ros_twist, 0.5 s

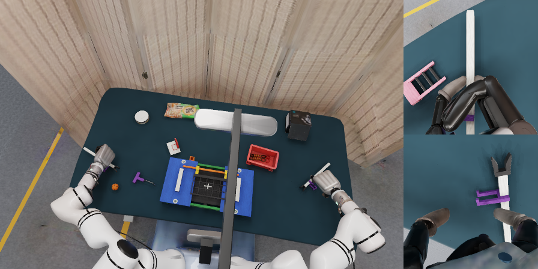R 390 -520 62, 6 -26 -96, 86 50 -8, 57, tips 13 87 131, 5 137 152, -8 77 94, -25 82 78, -43 75 77. L 432 552 46, 5 40 -92, 89 -43 -14, 12, tips 16 97 111, 44 110 138, 34 76 79, 51 74 70, 61 80 51. Camera 14 26 1205, 46 3 -89, 10 -99 2

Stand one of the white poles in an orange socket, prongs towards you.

right_twist: {linear: {x: 0.000, y: -0.002, z: 0.000}, angular: {x: 0.00, y: 0.00, z: 0.00}}
right_gripper: {position: 0.063}
right_thumb: {thumb_x: 0.000, thumb_y: 0.000, thumb_z: 0.000}
right_index: {index_x: 0.000, index_y: 0.000, index_z: 0.000}
right_middle: {middle_x: 0.000, middle_y: 0.000, middle_z: 0.000}
right_ring: {ring_x: 0.000, ring_y: 0.000, ring_z: 0.000}
right_little: {little_x: 0.000, little_y: 0.000, little_z: 0.000}
left_twist: {linear: {x: 0.017, y: -0.075, z: 0.029}, angular: {x: -0.24, y: 0.06, z: 0.05}}
left_gripper: {position: 0.000}
left_thumb: {thumb_x: 0.000, thumb_y: 0.000, thumb_z: 0.000}
left_index: {index_x: 0.000, index_y: 0.000, index_z: 0.000}
left_middle: {middle_x: 0.000, middle_y: 0.000, middle_z: 0.000}
left_ring: {ring_x: 0.000, ring_y: 0.000, ring_z: 0.000}
left_little: {little_x: 0.000, little_y: 0.000, little_z: 0.000}
